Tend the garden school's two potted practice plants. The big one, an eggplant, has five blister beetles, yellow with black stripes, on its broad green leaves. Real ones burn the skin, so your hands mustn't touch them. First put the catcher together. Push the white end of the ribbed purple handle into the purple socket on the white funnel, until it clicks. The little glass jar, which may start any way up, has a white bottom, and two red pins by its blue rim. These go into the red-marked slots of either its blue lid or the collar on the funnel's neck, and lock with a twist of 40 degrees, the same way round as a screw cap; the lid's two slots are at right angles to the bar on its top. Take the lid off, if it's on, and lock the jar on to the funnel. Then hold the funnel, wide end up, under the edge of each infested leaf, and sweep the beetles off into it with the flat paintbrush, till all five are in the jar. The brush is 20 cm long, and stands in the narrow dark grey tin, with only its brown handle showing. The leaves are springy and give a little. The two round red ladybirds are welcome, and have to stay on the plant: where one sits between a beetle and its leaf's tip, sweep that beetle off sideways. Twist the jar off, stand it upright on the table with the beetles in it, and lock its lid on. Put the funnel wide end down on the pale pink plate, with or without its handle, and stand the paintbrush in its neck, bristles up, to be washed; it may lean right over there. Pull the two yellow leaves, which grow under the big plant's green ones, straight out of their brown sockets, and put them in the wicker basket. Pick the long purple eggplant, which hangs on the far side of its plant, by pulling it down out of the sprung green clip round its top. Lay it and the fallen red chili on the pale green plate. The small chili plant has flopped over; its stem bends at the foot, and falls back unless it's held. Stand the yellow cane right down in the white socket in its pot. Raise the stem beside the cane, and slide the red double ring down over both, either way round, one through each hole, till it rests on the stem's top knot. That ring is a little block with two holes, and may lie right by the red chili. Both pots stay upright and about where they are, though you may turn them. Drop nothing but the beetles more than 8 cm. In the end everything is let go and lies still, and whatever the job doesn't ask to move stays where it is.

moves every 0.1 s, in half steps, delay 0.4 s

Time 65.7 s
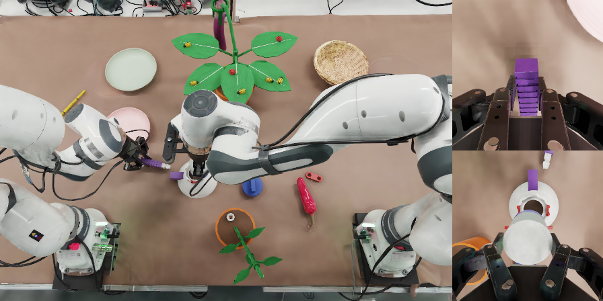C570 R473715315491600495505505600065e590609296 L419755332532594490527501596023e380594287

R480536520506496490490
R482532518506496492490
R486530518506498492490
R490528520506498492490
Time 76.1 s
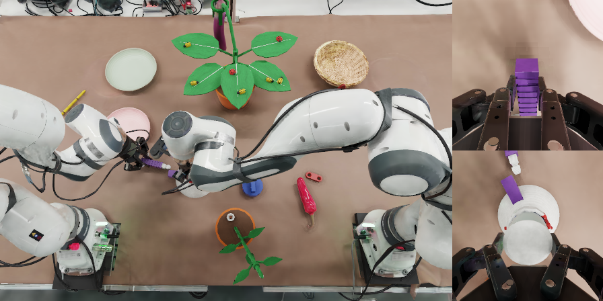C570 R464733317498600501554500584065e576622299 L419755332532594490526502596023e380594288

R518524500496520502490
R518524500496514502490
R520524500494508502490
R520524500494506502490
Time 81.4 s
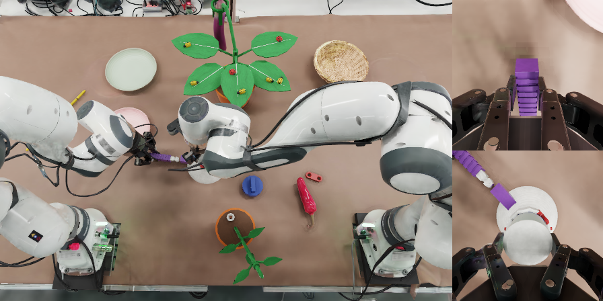C570 R475733331500600505576497565065e581617299 L427755338533594493515502599023e384595292

R512532494494496504490 L506500506
R512534494494496504490 L506500506
R512534494494496504490 L504500506
R512534494494496504490 L504500506
R512534494494496504490 L504502504
R512534494494496504490 L504502504
R512534494494496504490 L504502504
R512532494494496504490 L504502504
R512534494494496504490 L504502504
R512534494494496504490 L502502504
R512534494494496504490
R512534494494496504490
R512534494494496504490
R512532494494496504490
R512534494494496504490
R512534494494496504490 L504500500
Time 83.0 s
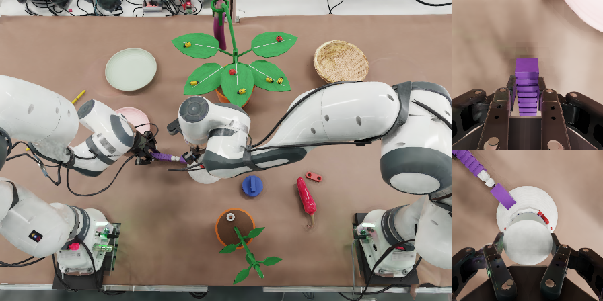C570 R475733331500600505576497565065e581617299 L427756338533594493515502599023e384596292

R512534494494496504490 L506500500
R512534494494496504490 L516500498
R512534494494496504490 L524500496
R512534494494496504490 L532500494
R512532494494496504490 L536500494
R512534494494496504490 L536502494
R512534494494496504490 L536502494
R512532494494496504490 L526502496
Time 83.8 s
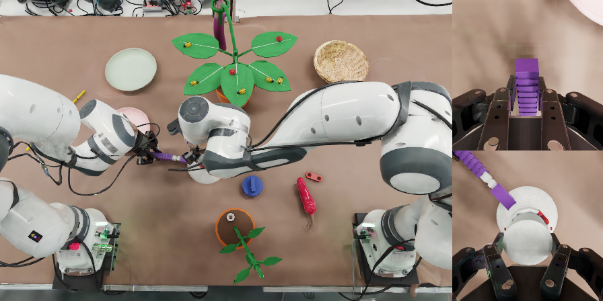C570 R475733331500600505576497565065e581617299 L429756338533594493515502599023e385596293

R512532494494496504490 L526502496
R512532494494496504490 L528500494
R512534494494496504490 L532498494
R512534494494496504490 L534498494
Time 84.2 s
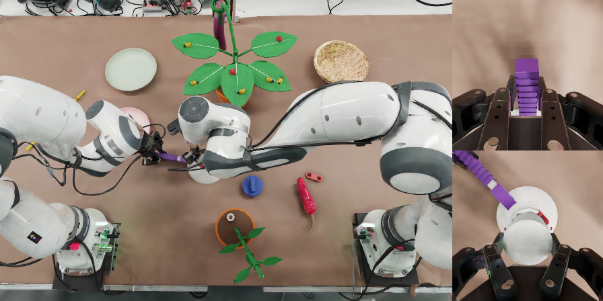C570 R475733331500600505576497565065e581617299 L434756338532594493516502599023e386596293

R512534494494496504490 L534498494
R512534494494496504490 L530498494
R512532494494496504490 L528498494
R512534494494496504490 L530498492
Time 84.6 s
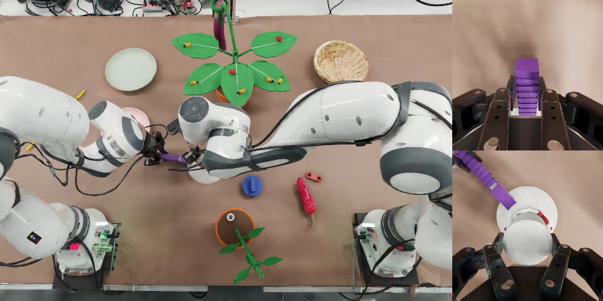C570 R475733331500600505576497565065e581617299 L436756338532594493515502599023e387597293

R512534494494496504490 L530498492
R512534494494496504490 L530498492
R512534494494496504490 L530498492
R512532494494496504490 L530498492
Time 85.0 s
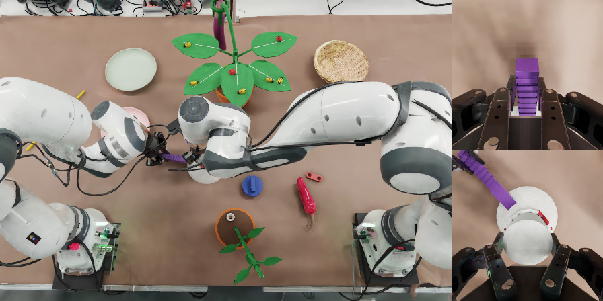C570 R475733331500600505576497565065e581617299 L437756338532595494515502599023e388597293

R512532494494496504490 L530498492
R512534494494496504490 L530498492
R512534494494496504490 L530498492
R512534494494496504490 L530498492
R512534494494496504490 L528498492
R512532494494496504490 L526498494
R512532494494498504490 L518498494
R512534494494500504490 L512500496
R512534494494504504490 L504500498500500498490
R512532494494508504490 L498500498
R512534492494508504490 L496500500
R512534492494510504490 L490500500
R512534494494510504490 L484500502
R512534494494510504490 L482500502
R512532494494508504490 L480500502
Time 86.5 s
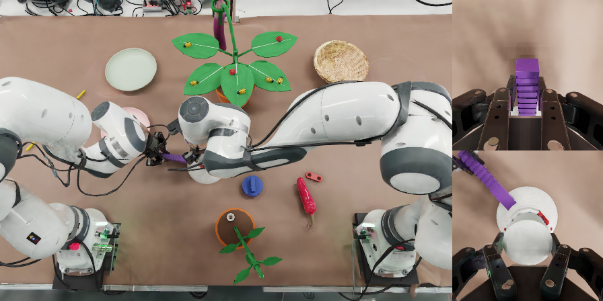C570 R475733331500600505576497565065e581617299 L437756338531595494514501599023e388597293

R512532494494506504490 L478500502
R512532494494506504490 L480500500
R514532494494506504490 L480500500
R514532494494506504490 L480500500
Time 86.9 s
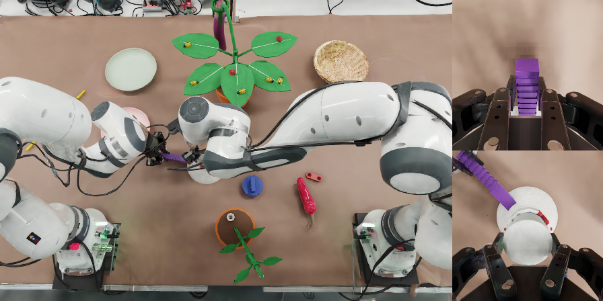C570 R474733331499600505578498563065e581617299 L436756338531595494514501599023e388597293

R514532494494504504490 L480500500
R514532494494504504490 L480500500
R514532494494504502490 L482500498
R516532492494504502490 L484500498
R518532490492504500490 L486500496
R520532490492504500490 L488500496
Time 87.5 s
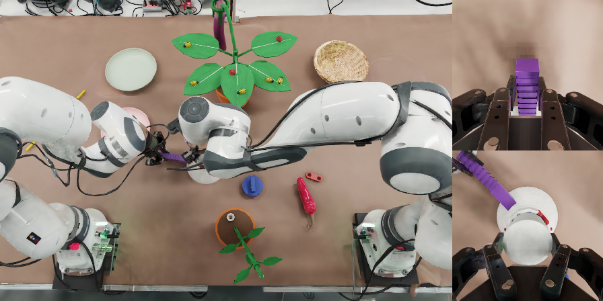C570 R474733331499600505578498562065e581617299 L436756338532595494514501599023e388597294

R520532490492504500490 L490500496
R520532490492504500490 L490500496
R520532490492504500490 L490500496500500502514
R520532490492504500490 L490500496500500502507
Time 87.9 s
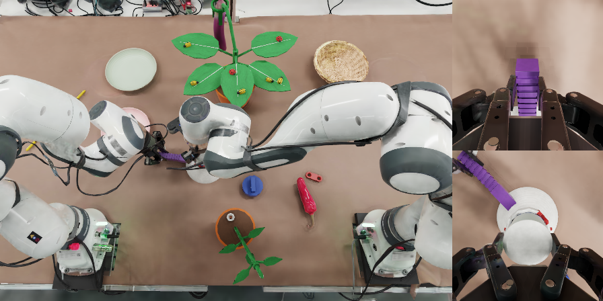C570 R473733331498600505578499562065e581617299 L435756339532594494515501599023e387597294

R520532490492504500490 L492500496500500502527
R520532490492504500490 L496500498500500502519
R520532490492504500490 L502498500502502500518
R520532490492504500490 L506496500502502500511
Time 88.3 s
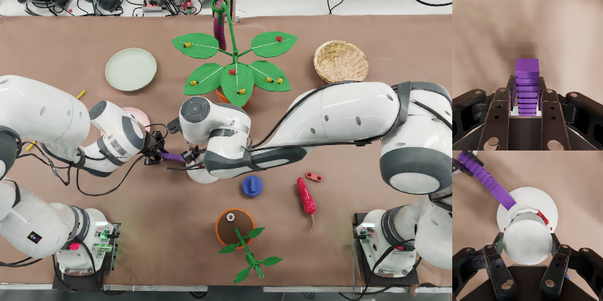C570 R473733331498600505578499562065e581617299 L435756339532594494515501599027e387597294

R520532490492504500490 L508496500
R520532490492504500490 L508496500
R520532490492504500490 L506492502
R520532490492504500490 L504486502
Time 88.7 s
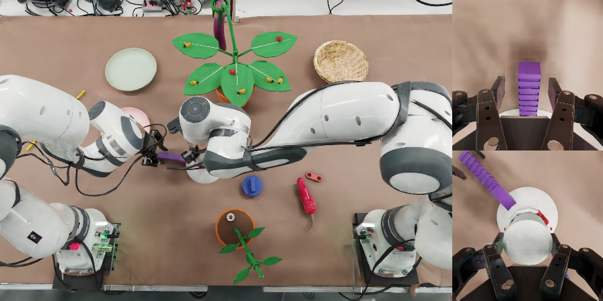C570 R473733331498600505578499562065e581617299 L434757338532595494514502599050e387597294

R520532490492504500490 L500470502
R520532490492504500490 L496454502
R520528490492504500490 L494426502
R520522490492504500490 L494402498502502498500
R520510490492504500490 L504380490506504496507
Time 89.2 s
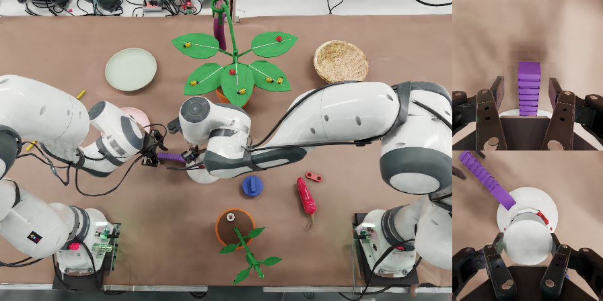C570 R473733331498600505578499562065e581617299 L434757338532595494514502599051e387597294

R520498490492504500490 L512370482510506494507
R520494490492504500490 L512388478510504496506
R526470488492502502490 L528382472514508498500
R532448488492500504490 L542376470518512500500
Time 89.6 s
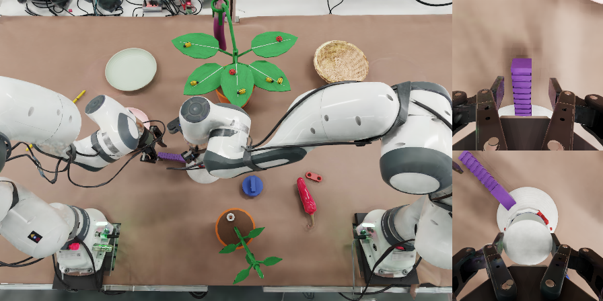C570 R473733331498600505578499562065e581617299 L433751341531595494516502599051e383595289

R552422482492494508490 L558364470522516500507
R574402477490488514490 L566354472526518498507
R608390467488478522490 L566350472528518498508
R634384463488474530490 L566350474530516500500
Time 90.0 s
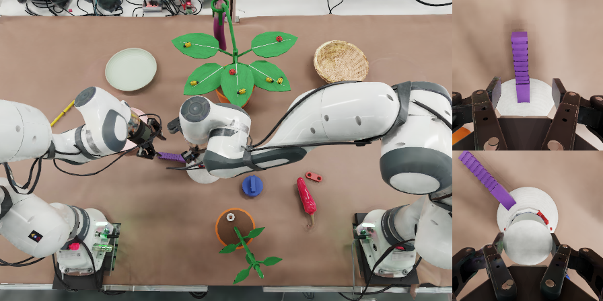C570 R473733331497600505579499562065e582616298 L437737341533594497519496598057e373592274

R618412471494480524490 L544388480522510502500
R632418477498478528490 L550390482522510502500
R636420477498476532490 L556390482522514502500
R644418489496470540490 L574378481524516502500
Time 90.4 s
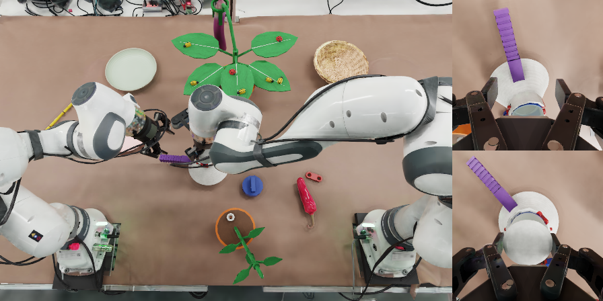C570 R478722329491600499575507566065e590609296 L447719338535594504529485595065e366593258

R658412509500470542490 L588368477524518500500
R626432517506482532490 L564398480518512500500
R614442525508486530490 L554412482516510502500e498516458
R600452523506488528490 L546422482516508502500e500514464
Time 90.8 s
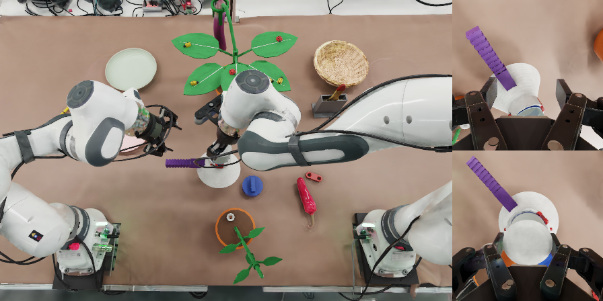C570 R492710325478597492564521574065e606598286 L456704335537592511536475590066e361596247

R598452525502484532490 L552418482518510502500
R580462523502488526490 L540430484514506502500
R582458525502488528490 L542426482514508502500
R582454525502488530490 L544424482516508504500
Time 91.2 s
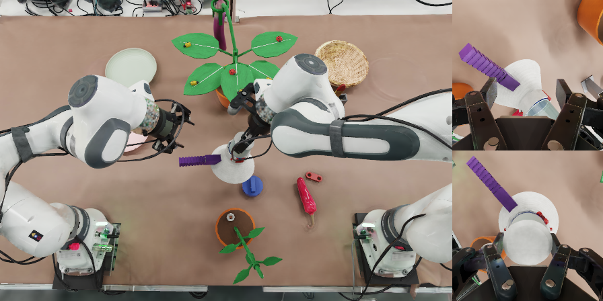C570 R508700328465593488551529581065e620593273 L467690333540590515542467584066e360597243

R588448527500484534490 L552416482518508502500
R576454521500490530490 L544428482514506502500
R580452521500490532490 L548430480516506502500
R580450519500488532490 L552434482516508504500
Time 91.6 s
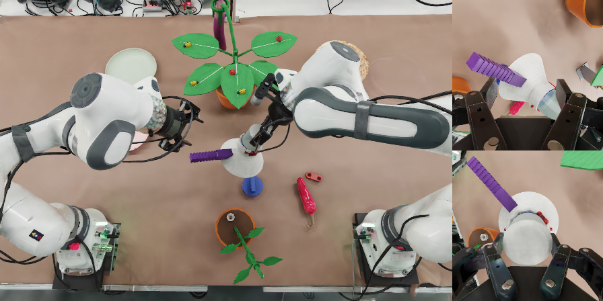C570 R518696332457589485541534585065e627592268 L474682331542589518547462579066e361597241

R588448521498484536490 L562430480520510502500
R572454517500490530490 L554442482516506502500
R572452521498490532490 L564446482516508502500
R572452519498488534490 L574452481518510502500
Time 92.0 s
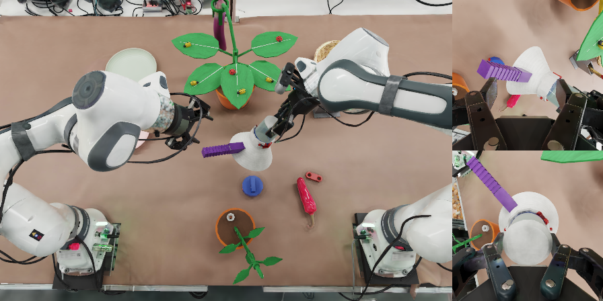C570 R529692337449583479530540587065e633592265 L481674329544587521551456574066e361598241

R578448519496484538490 L588450481522514500500
R558452518498490532490 L576460485516510500500
R548452522500494530490 L586464485518512500500
R538454518500494528490 L590466487520512500500
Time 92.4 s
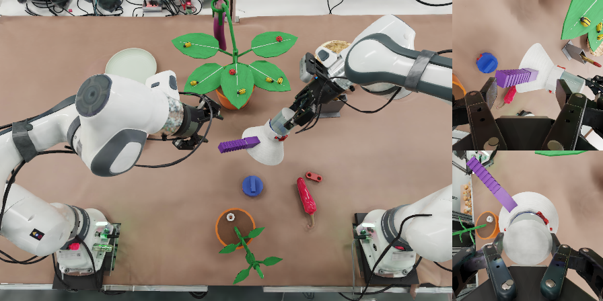C570 R540688341443578473518544588065e637592265 L488667327546585525556450567066e363598240

R532458514500492526490 L596466485520512498500
R528462516500494524490 L586470483516510498500
R522470518502498520490 L578472483514510496500
R514478516502498518490 L568472486512508496500
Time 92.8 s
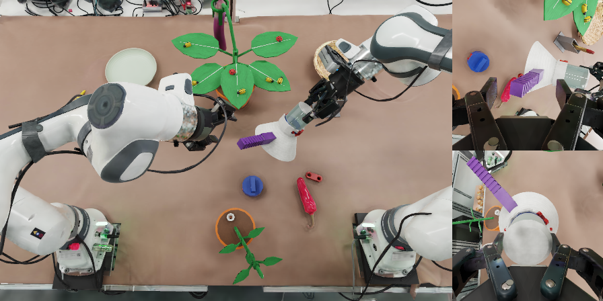C570 R551684344438571466507548588065e639592266 L496662325547583530561445557066e366597241

R508484514502498516490 L562474488510508496500
R506486512500500514490 L556476486510506498500
R504488512500500514490 L550476486508504498500
R504488514502500514490 L548478486508504498500
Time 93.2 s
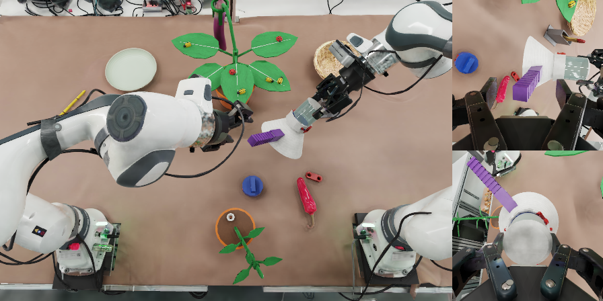C570 R555680345435566463501549587065e640592266 L505660323550580533564440548066e370596243

R502488512502500512490 L546478486506504496500
R500488512502502512490 L544478486506502496500
R498488512502502512490 L544478486506502496500
R498488510502502512490 L538480488506502496500
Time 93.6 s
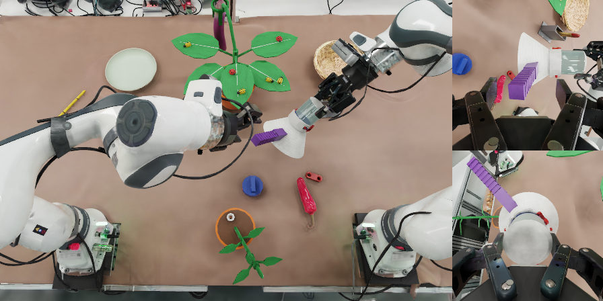C570 R557679345434565462498549587065e640592267 L510659323551579535566438543066e373596245

R498488510502502512490 L534482488
R498488510502502512490 L530484488
R498488510502502512490 L526484488
R498488510502502512490 L526484488
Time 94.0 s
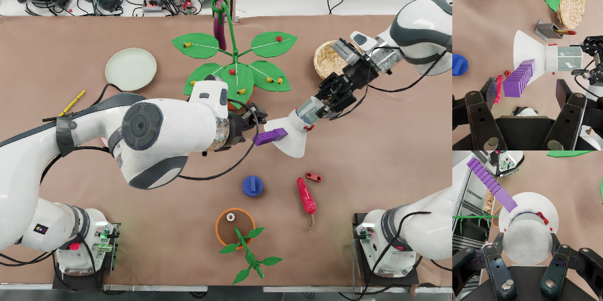C570 R557679345434564462498549587065e640592267 L513658322551578536567437541066e374596246

R498488510500504510490 L526484488
R496492508500504508490 L526484488
R496496504 L526484488
R494498500 L526484488
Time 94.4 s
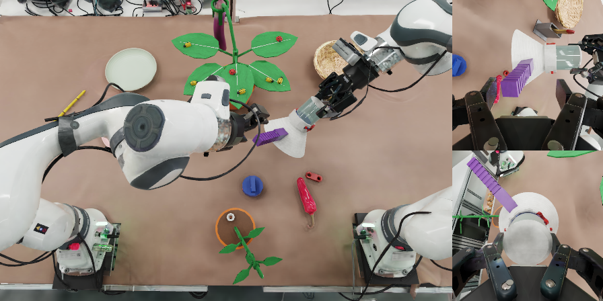C570 R557679346433564462497549587065e640592267 L513658322552577536567437540066e374596246

R494498500 L522486488
R494498500 L516490492
R496500498 L508496498
hold
